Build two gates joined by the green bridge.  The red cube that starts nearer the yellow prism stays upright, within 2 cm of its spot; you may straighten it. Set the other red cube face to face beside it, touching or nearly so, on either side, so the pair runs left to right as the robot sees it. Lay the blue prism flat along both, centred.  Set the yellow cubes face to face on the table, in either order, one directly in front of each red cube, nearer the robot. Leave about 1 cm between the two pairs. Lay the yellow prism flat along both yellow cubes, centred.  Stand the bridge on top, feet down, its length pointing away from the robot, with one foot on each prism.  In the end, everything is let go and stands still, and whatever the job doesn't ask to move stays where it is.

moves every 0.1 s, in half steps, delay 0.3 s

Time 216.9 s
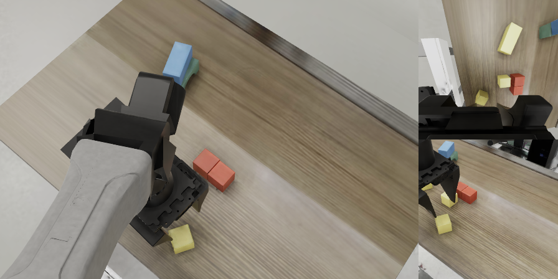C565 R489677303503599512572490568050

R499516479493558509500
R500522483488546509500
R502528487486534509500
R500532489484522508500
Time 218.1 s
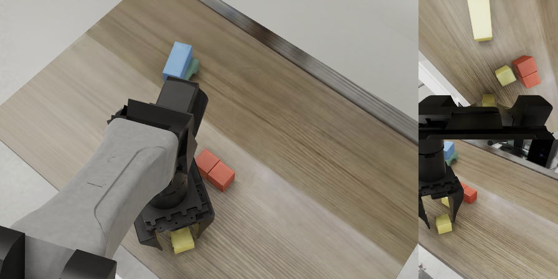C565 R488684299498600500594501533050

R507506495
R505504496
R506502498
R504500501
hold
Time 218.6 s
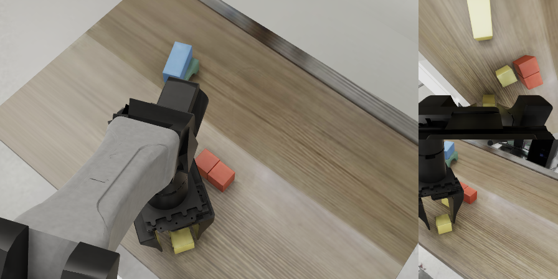C565 R488685298498600499595502533050

hold
hold
hold
R501498502501500502460
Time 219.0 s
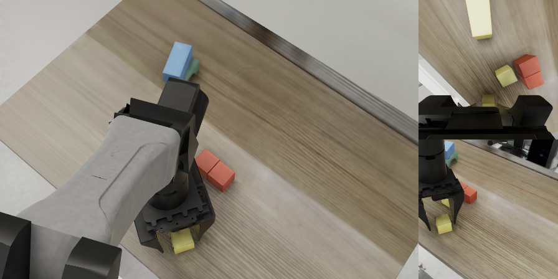C565 R488685298499600498595502533050

R501498502501500502460
R501498502503500501465
R501498502503500501475
R501482502508500499475
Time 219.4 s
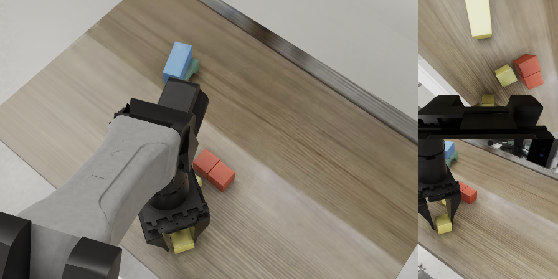C565 R488685298499600498595502532026

R501466502516500496475
R511446526515484495490
R523434547511470494490
R537438572510446492490
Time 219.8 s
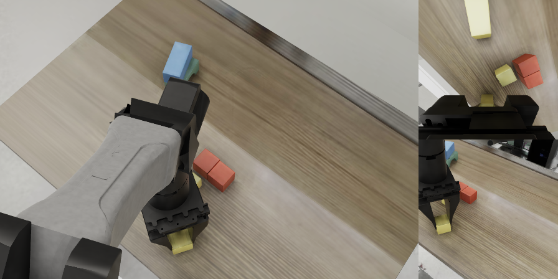C565 R488684298500600501595500532026

R544448580510428488490
R547468572509420490490
R548478568510420492490
R528500537502440495490
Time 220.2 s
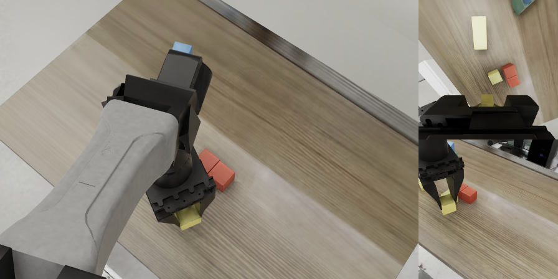C565 R493675308502600508587494549026

R508518510496462495490
R495516498493478498490
R492516490491488499490
R493512492494492500490
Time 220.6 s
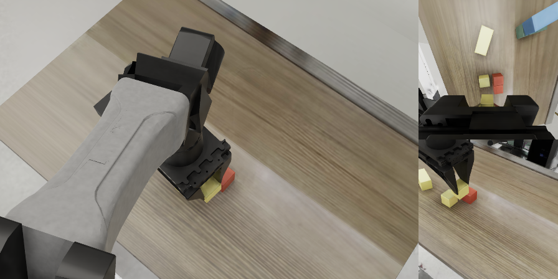C565 R498673314504599511568490572026

R493510492496494499490
R493510492496494499490
R493510492496494499490
R494506494
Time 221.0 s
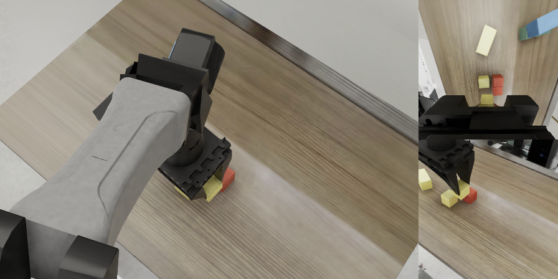C565 R498674314503599510567490574026

R497502497
hold
hold
hold
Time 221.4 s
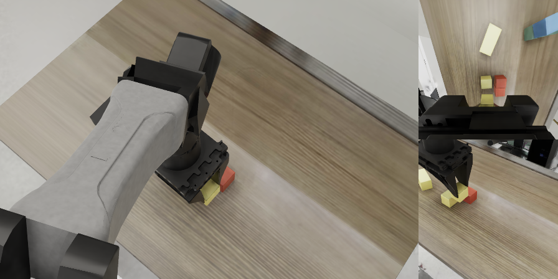C565 R498675313503600508565492576026

R498510501496500501490
R497520503492500503490
R496534506489500504490
R496540506489500504490
R496538508491502503490
R496534506491502503490
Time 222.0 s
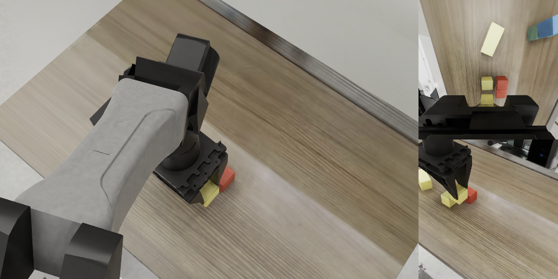C565 R497678313502600504564495577026

R497526503492502503490
R497516503
R499508503
R498504501
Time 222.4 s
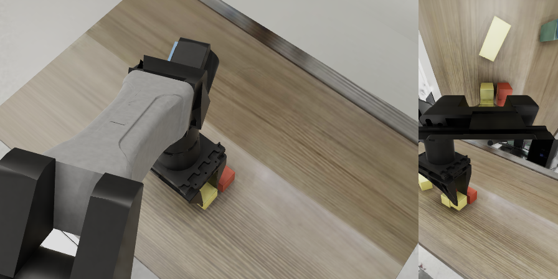C565 R497684314501600499563500578026

hold
hold
hold
hold
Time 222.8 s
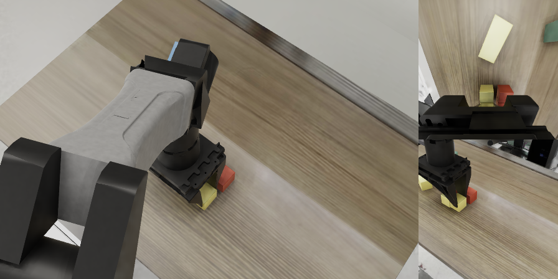C565 R497685315501600499563500578026

hold
hold
hold
hold
R501500502500500500514
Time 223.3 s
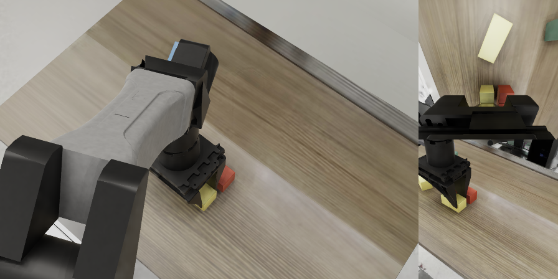C565 R497685315500600498564501577026

R501500502500500500513
R501480502506500498513
R501462502511500496500
R501452502515500495500
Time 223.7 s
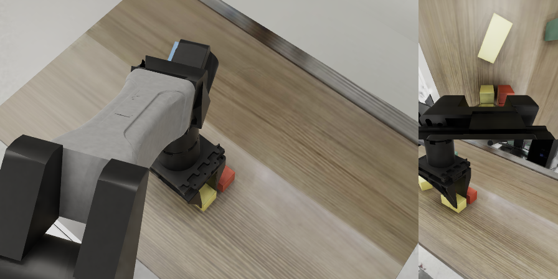C565 R497685315500600498564501577040

R501450502516500496500
R495432527517508500500
R492414554518516504500
R487422588517534507500
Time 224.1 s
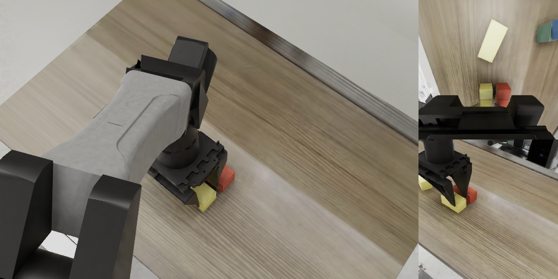C565 R497681315502600504564496576037

R482446602508550510500
R472474593499564515500
R467478591502572516500
R468468599509578514500
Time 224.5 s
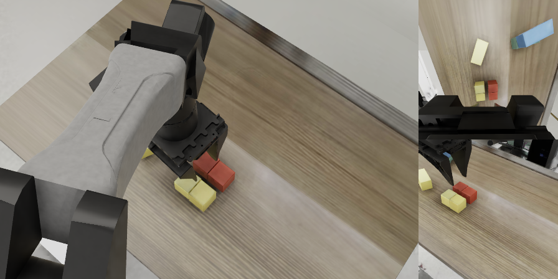C565 R496671325502600508573493568037

R469466603510580511500
R472474599509580507500
R477480595508582505500
R478484593508580504500
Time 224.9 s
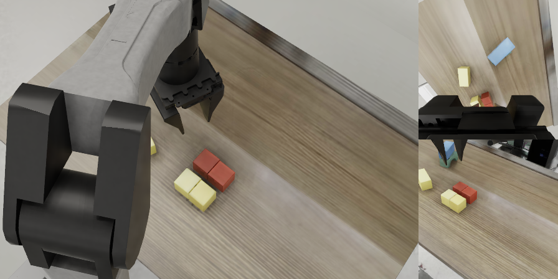C565 R492669341499600508592498538037

R478486593508580505500
R481486588512570504500
R485484582514562503500
R488504545503546501500
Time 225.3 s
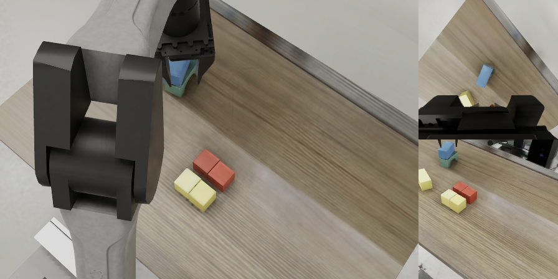C565 R488668356500599511600500501037

R490528514494534502500
R495528498490520502500
R499518496494512500500
R501508496496506499500
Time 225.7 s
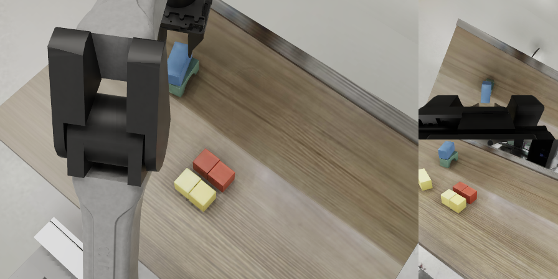C565 R486669366502599515597502475037

R501502496
hold
hold
hold
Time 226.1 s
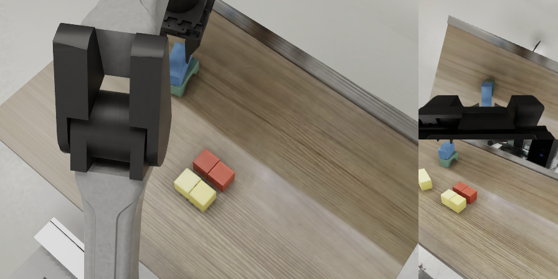C565 R485671366502599512596502471037

R501508504500500500512
R502516512502500499512
R500528513500500500505
R500538513498500501500
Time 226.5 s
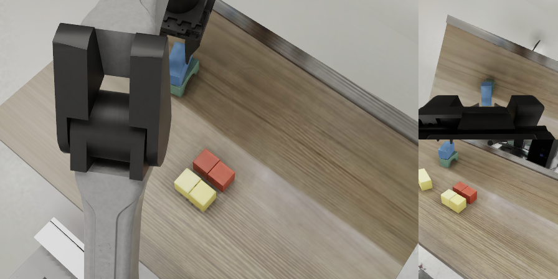C565 R485671365503599512596501470044

R501538508494500502500
R499536504
R500524506
R500510506500500500500
